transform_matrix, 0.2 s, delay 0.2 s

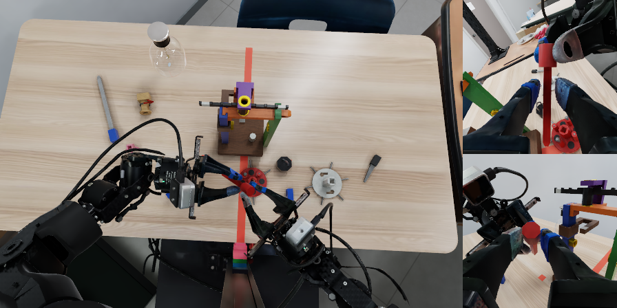R 197 -10 217, 67 71 21, 74 -67 -7, 18. L 210 9 195, -5 -100 -4, -89 7 -46, 17. Camera 143 19 762, 22 1 -98, 6 -100 0
right matrix: -0.085 0.739 0.669 0.197 -0.202 -0.670 0.714 -0.010 0.976 -0.075 0.207 0.217; gripper: 0.018
left matrix: -0.457 -0.888 -0.055 0.210 -0.009 0.066 -0.998 0.009 0.889 -0.456 -0.038 0.195; gripper: 0.017

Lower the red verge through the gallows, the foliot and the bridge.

right matrix: -0.089 0.738 0.669 0.197 -0.197 -0.672 0.714 -0.012 0.976 -0.069 0.205 0.219; gripper: 0.000
left matrix: -0.455 -0.889 -0.051 0.212 -0.008 0.062 -0.998 0.040 0.890 -0.454 -0.035 0.198; gripper: 0.018
